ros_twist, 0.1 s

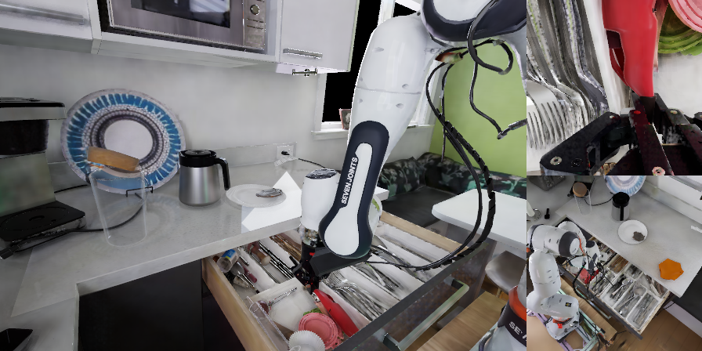R 395 128 -128, 4 -9 -100, 15 99 -8, 14. Camera -33 553 378, 82 -48 -30, -49 -87 4

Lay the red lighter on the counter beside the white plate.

twist: {linear: {x: 0.000, y: 0.000, z: 0.000}, angular: {x: 0.00, y: 0.00, z: 0.00}}
gripper: {position: 0.000}
